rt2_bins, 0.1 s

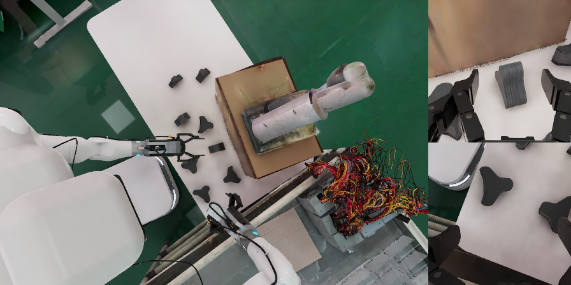R 344 -189 214, -21 37 -90, 87 50 0, 97. L 374 51 107, 87 -34 -37, -38 -93 -4, 67. Camera 390 -27 1220, 3 7 -100, 92 -40 0

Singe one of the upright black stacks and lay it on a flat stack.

0 128 128 128 128 128 128 0 125 129 122 130 132 131 83
